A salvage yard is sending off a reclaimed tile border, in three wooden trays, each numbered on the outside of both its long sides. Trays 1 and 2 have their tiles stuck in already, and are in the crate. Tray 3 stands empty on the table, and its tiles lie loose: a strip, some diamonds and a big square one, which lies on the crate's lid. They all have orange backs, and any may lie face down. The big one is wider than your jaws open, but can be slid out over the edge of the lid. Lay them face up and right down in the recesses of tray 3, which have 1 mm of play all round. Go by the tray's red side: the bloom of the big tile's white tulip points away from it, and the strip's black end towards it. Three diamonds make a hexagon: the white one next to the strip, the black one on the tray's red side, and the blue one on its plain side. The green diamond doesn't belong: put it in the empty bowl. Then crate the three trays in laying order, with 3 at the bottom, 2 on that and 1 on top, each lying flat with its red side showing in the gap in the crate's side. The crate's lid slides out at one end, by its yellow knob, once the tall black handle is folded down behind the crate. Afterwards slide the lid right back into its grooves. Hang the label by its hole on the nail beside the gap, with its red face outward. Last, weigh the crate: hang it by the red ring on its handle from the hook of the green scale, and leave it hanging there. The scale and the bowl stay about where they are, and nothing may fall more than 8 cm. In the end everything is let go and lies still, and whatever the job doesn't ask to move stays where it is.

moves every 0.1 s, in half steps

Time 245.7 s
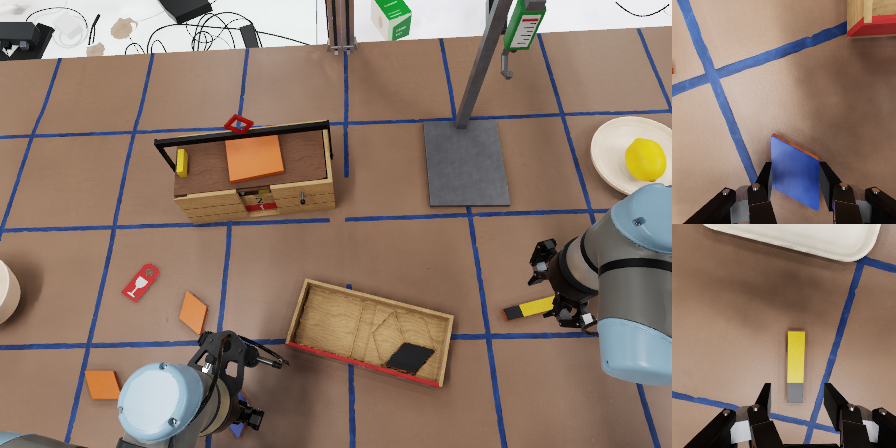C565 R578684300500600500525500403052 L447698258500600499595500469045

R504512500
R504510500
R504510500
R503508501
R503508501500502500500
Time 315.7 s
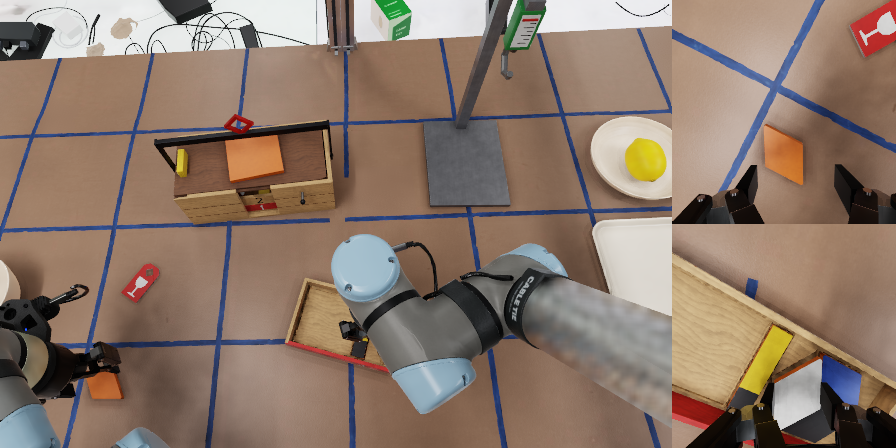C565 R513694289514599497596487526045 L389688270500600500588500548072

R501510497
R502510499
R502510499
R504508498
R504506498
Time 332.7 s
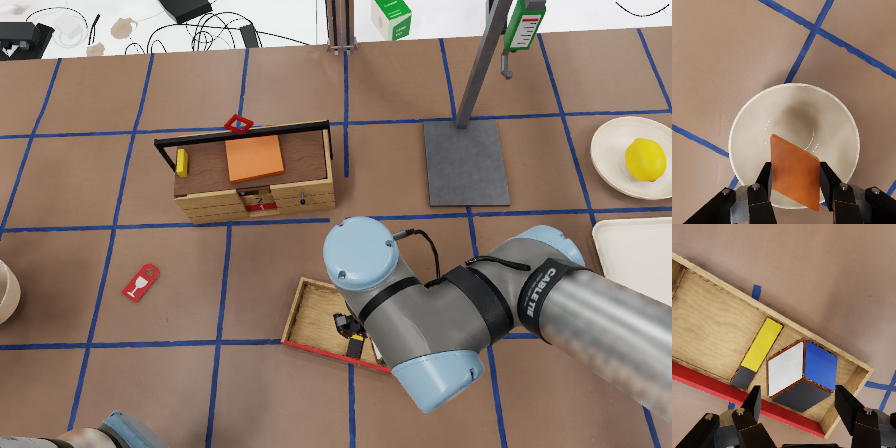C565 R512682289515599497596486526071 L326675304500600500587500549046

L493544513
L494536510
L496536509
L497534506
L497536506
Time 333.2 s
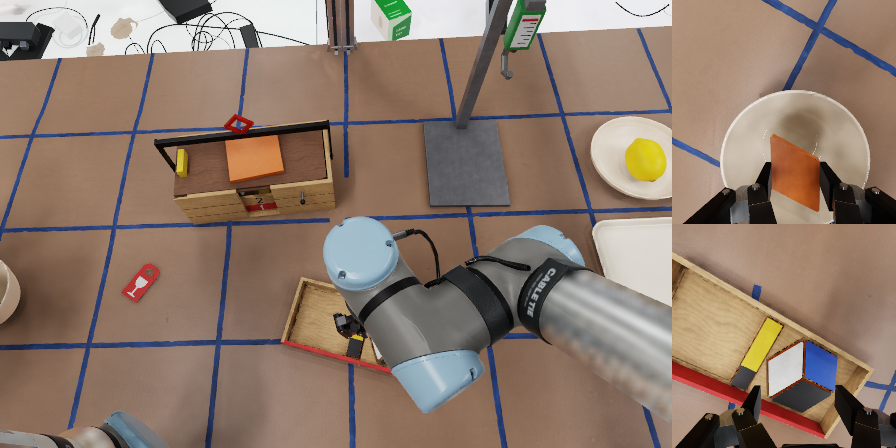C565 R512682289515599497596486526071 L325680305500600500587500549046

L498536505
L497530504
L499528503
L498526501
L500526500
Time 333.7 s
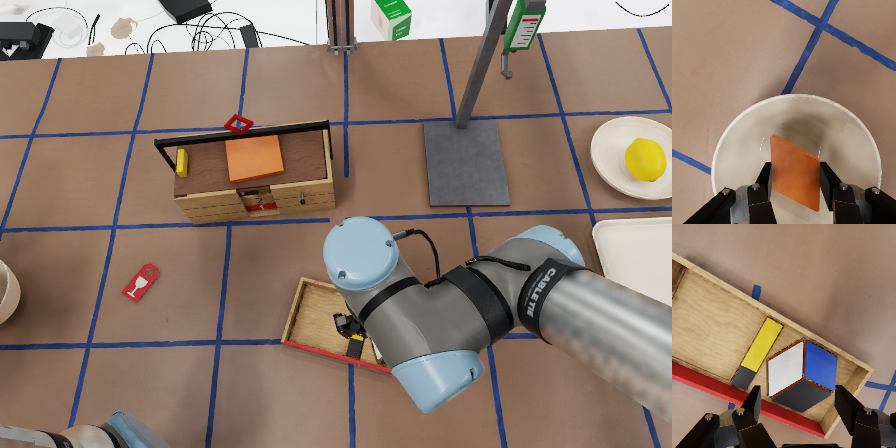C565 R512682289515599497596486526071 L325685306500600500587500549046

L500524500
L500522500
L500520500
L500518500
L500514500
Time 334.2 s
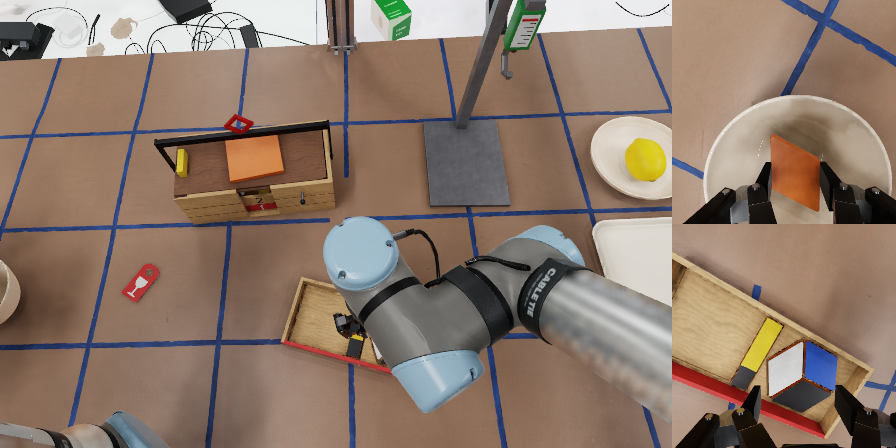C565 R512682289515599497596486526071 L325688306500600500587500549046

L500512500
L500512500
L500512500
L500512500
L502510499
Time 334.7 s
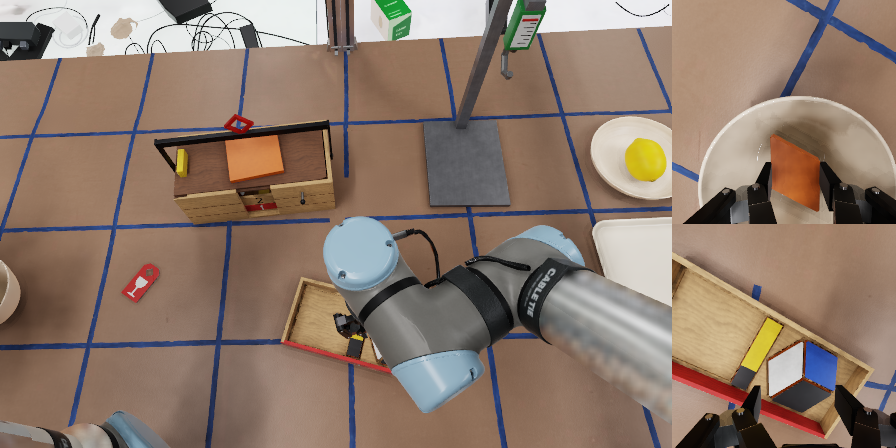C565 R512682289515599497596486526071 L325690306500600500587500549046

L501510497
L501510497
L499510498
L499508498
L500508500
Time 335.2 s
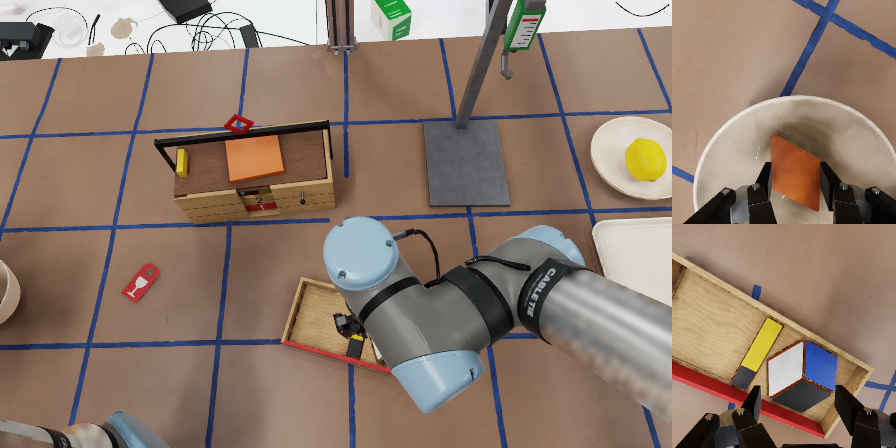C565 R512682289515599497596486526071 L325691306500600500587500549046

L500508500
L500508500
L499510498
L499510498
L499508498
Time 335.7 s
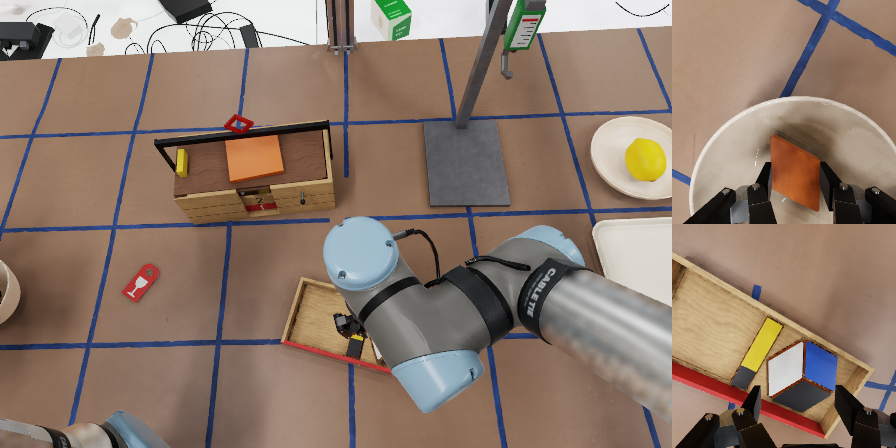C565 R512682289515599497596486526071 L325692306500600500587500549046

L499506498
L499502498
L500502500
L500500500
hold
R490496508503508505480 L500500500500500500514
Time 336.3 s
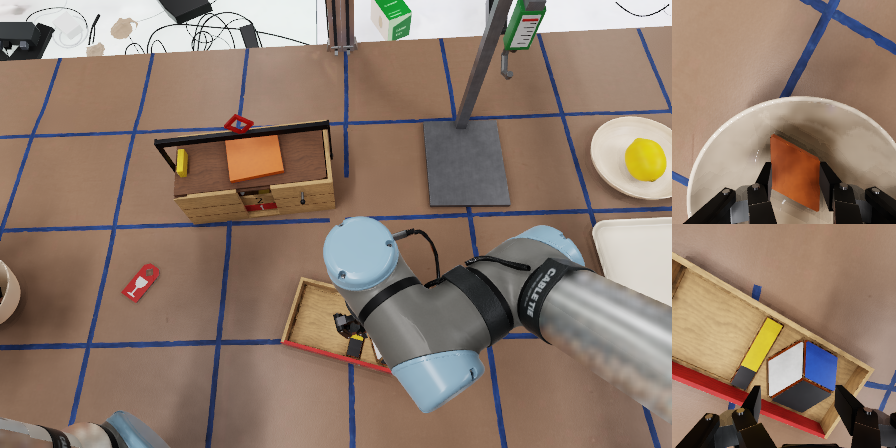C565 R512682289515599497596486526070 L325693306500600500587500549046

R481492515508514510480 L500500500500500500512
R472490524510522515480 L500500500500500500512
R474488523510520515490 L500500500500500500512
R477490520509520513492 L500488500500500500512
R480492518508516511500 L500476500
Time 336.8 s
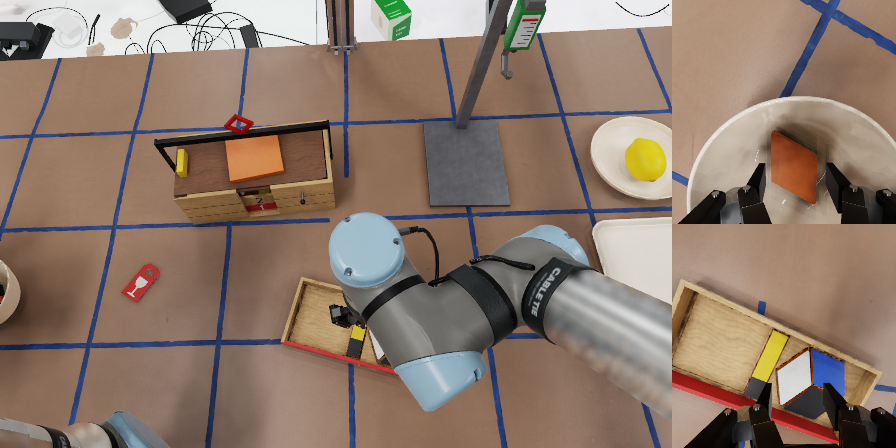C565 R509681292509600500598491518050 L325693306500600500587500549057

R481492515508514510500 L500464500
R483494514506514511500 L500454500
R484494513505512509500 L500450500
R484494513505512509500 L500448500
R484494513507512508500 L498446501
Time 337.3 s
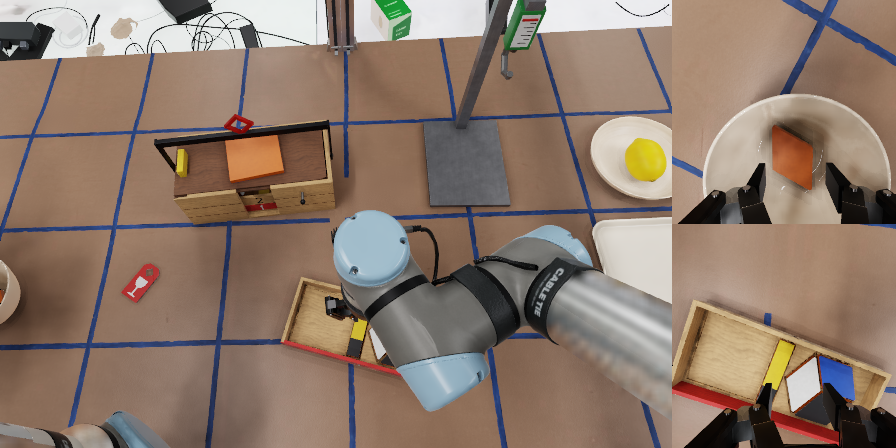C565 R506680294504600503599496510050 L325687306501600500587500549057

R484494513507512508500 L498446501
R488494511506510506500 L498456501
R488494511505510509500 L500456500
R488494511505512509500 L501456502
R486494512505512509500 L501454502
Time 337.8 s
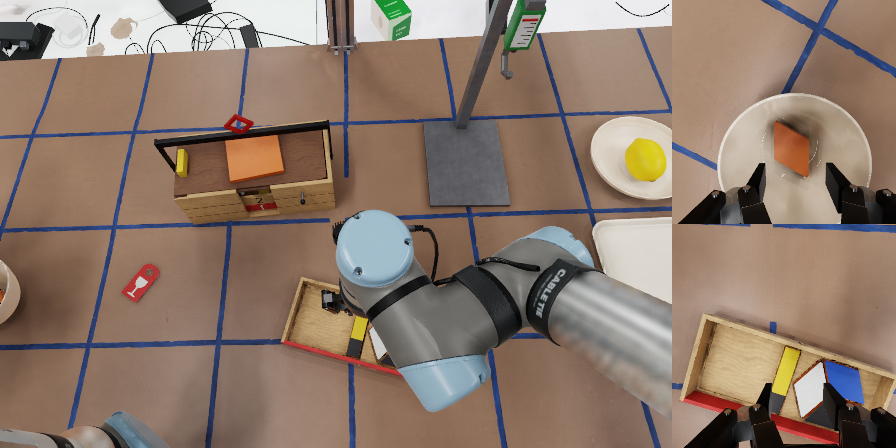C565 R504679296500600506600500504050 L325680306501600500587500549057

R486494512507512508500 L501450502
R484494513507512508500 L501448502
R484494513508514510500 L502448504
R484494513508514510500 L504446503
R484494513505512509500 L504450503
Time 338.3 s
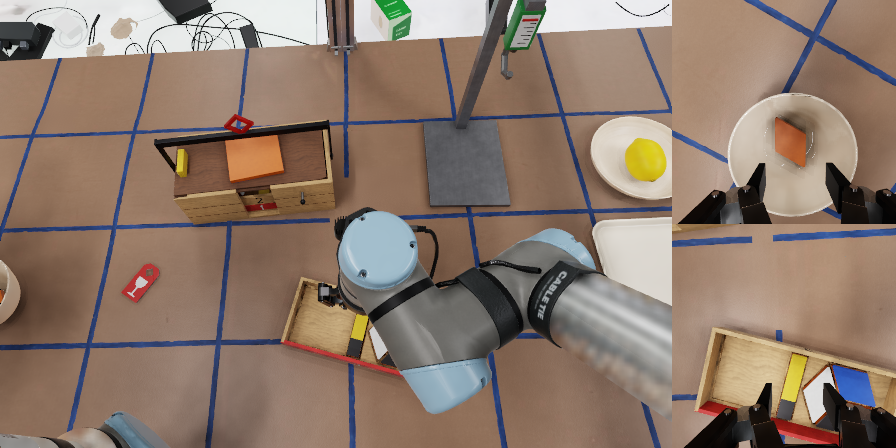C565 R502678298497600509600504498050 L325674306501600500587500549057

R484494513505512509500 L513458507501502502514
R484494513505512509500 L522464511501504502514
R484494513506514511500 L529470516501504502514
R483494514508514510500 L536474519500504500514
R483494514508514510500 L539476522
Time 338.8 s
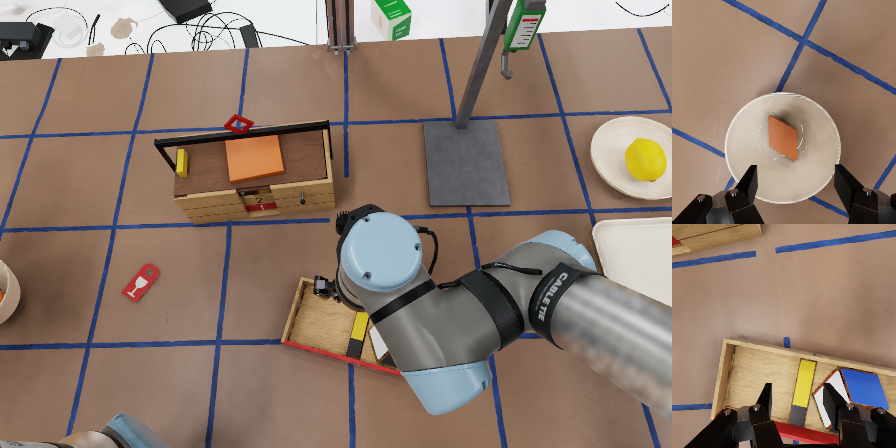C565 R499677300492599512599509492050 L328669307500600500588500548072

R483494514508514510500 L541476521500504500500
R483494514508514510500 L542476523
R485496510505510509500 L535480518
R487496509505510509500 L535482518500504500500
R487498509504510507500 L536484519
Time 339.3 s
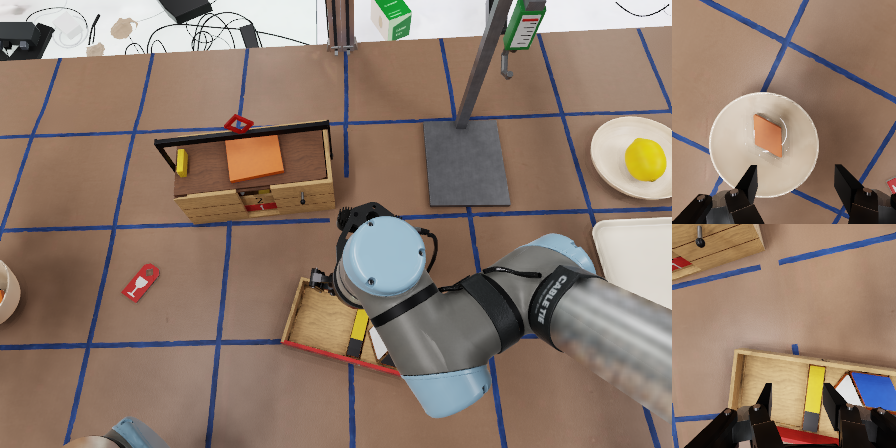C565 R496676302488598517598514485050 L334666310500600500588500547072

R485498510505512509500 L538486520500504500500
R486496512505512509500 L541486521
R484496513505512509500 L544486522500506500500
R483496511505512509500 L544486522
R483496511507512508500 L545486523
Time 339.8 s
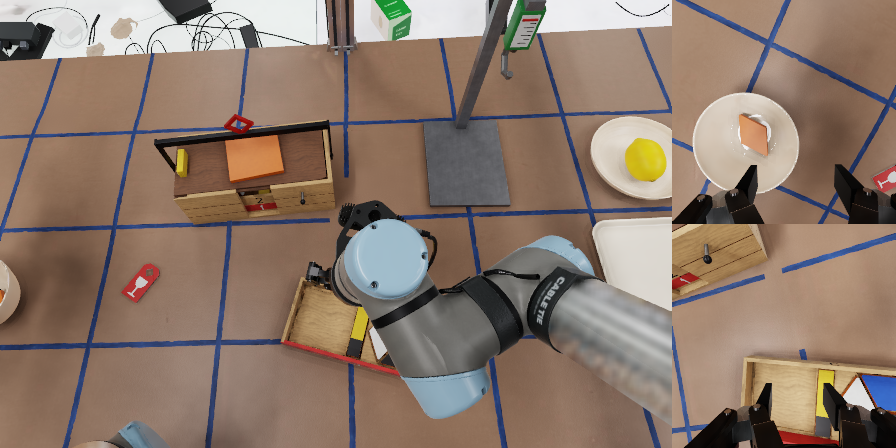C565 R494675304485597521596519480050 L340664313501600500589500545072

R483496511507512508500 L545484523501506502500
R489498508506510506500 L535488518
R489498508504510507500 L535488518
R489498508504510507500 L535488518
R487496509504510507500 L540488519500504500500
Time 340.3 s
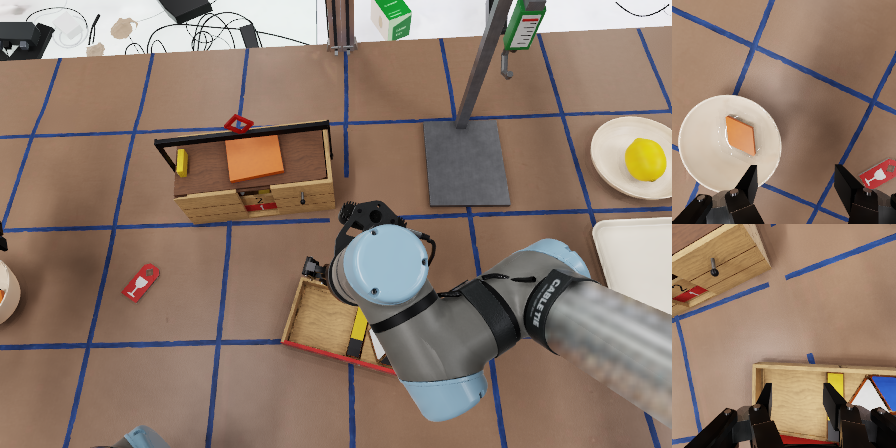C565 R493674306483596524594523476050 L345663316500600500590500543072

R485496510505512509500 L543486520
R483496511505512509500 L544486522
R483496511507512508500 L544484522500504500500
R483496511507512508500 L544486522
R483496511507512508500 L544486522500506500500
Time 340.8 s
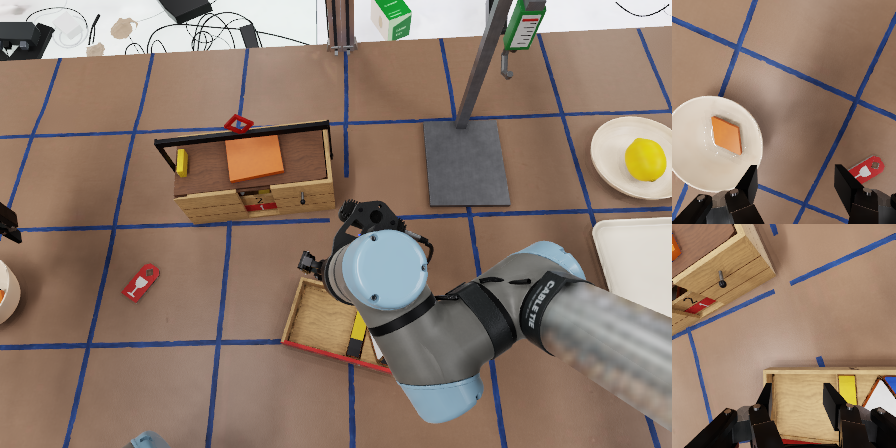C565 R490673308480594528591528470050 L352661319500600500591500542072

R489498508504510507500 L535488518
R489498508504510507500 L535488518
R487498509504510507500 L536486519
R485496510504510507500 L538486520500504500500
R485496510505510509500 L541486521
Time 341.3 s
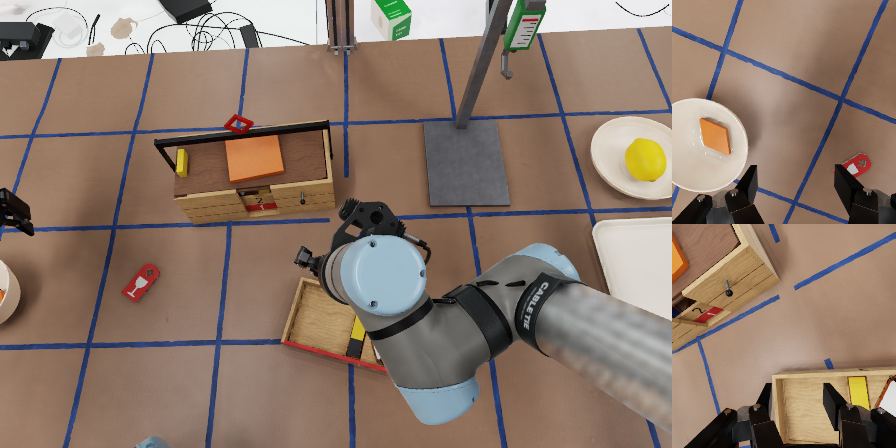C565 R488672310478592532588533466050 L358660322500600500592500540072

R484496513507512508500 L544486522501504502500
R484494513507512508500 L544486522501504502500
R484496513507512508500 L546484522501506502500
R486496512507512508500 L545484523
R489498508504510507500 L535488518
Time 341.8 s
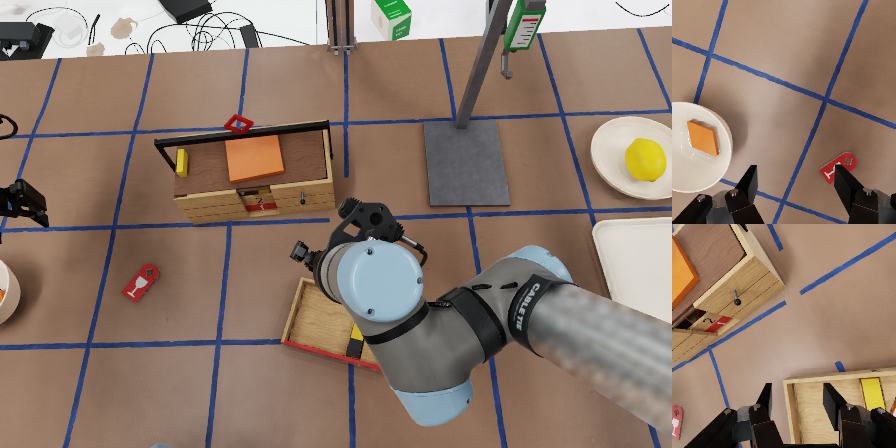C565 R486671312476590536585537462050 L363658325500600500593500538072

R489498508504510507500 L535488518
R489498508504510507500 L536488517500504500500
R487496509505510509500 L540488519
R485496510507512508500 L543486520
R483496511507512508500 L544486522500504500500
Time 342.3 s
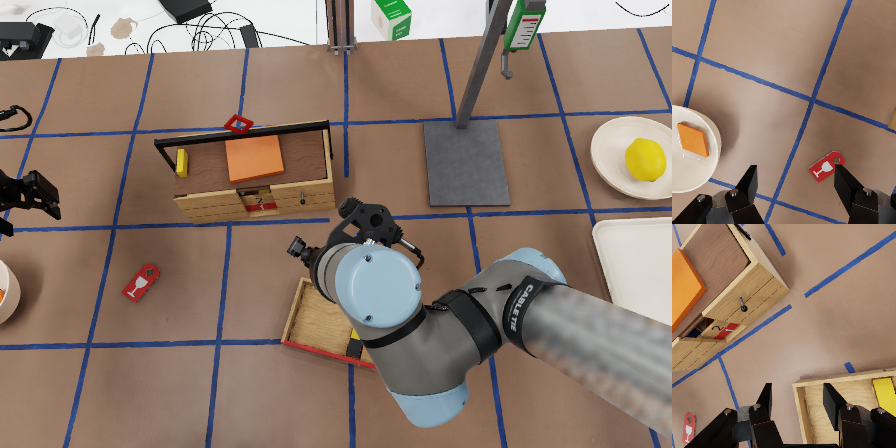C565 R484670313475588539581542459050 L369657327500600500593500536072

R483496511507512508500 L544488522
R484496513507512508500 L544488522500506500500
R484494513505512509500 L544488522
R488496511504510507500 L535490518
R488496511504510507500 L535490518
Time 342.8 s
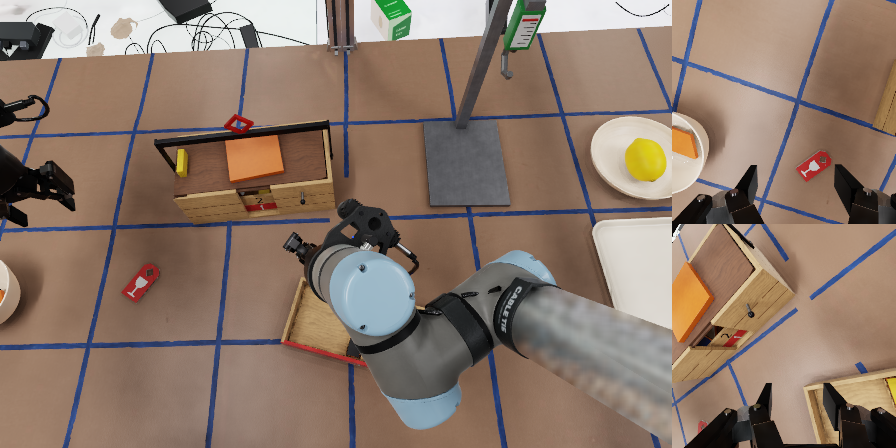C565 R482669315474586544576546455050 L376655331500600500594500534072

R488496511504510507500 L537490518500504500500
R486494512507510508500 L540490519
R484494513507510508500 L543488520
R484494513507512508500 L544488522500504500500
R484494513507512508500 L544488522
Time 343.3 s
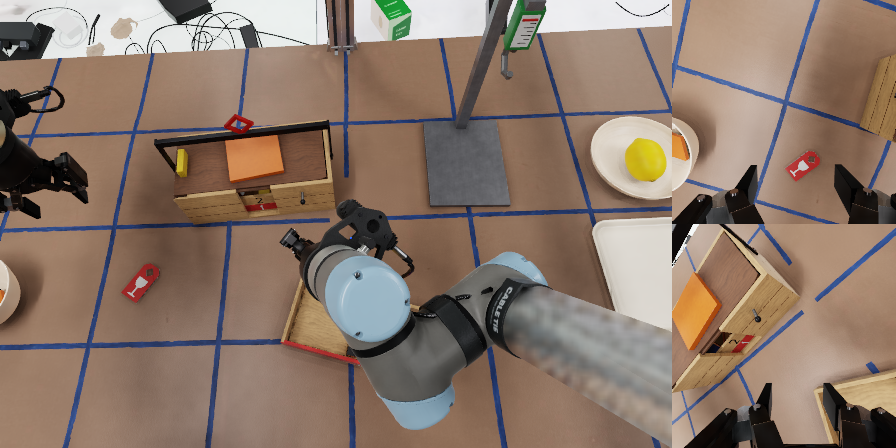C565 R480669317473584547572550453050 L381654333500600500594500533072

R484494513507512508500 L544488522500506500500
R483494514505512509500 L544488522
R487496509504510507500 L535490518
R485496510504510507500 L535490518
R487496509505510509500 L536490517500504500500
